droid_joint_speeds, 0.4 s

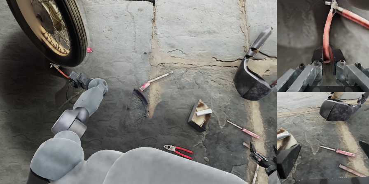R joints -118 55 62 106 37 -9 -24, 313 -464 274, 81 13 -58, 15 -99 -2, 101. L joints 44 -71 -10 -30 -69 -25 -49, 401 607 15, 14 81 -56, 98 -17 0, 12. Camera 102 53 1207, 28 9 -96, 31 -95 0

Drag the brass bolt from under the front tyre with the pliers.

[0.00, 0.00, 0.00, 0.00, 0.00, 0.00, 0.00, 0.00, -0.28, -0.02, -0.25, 0.30, -0.22, -0.01, -0.24, 1.00]
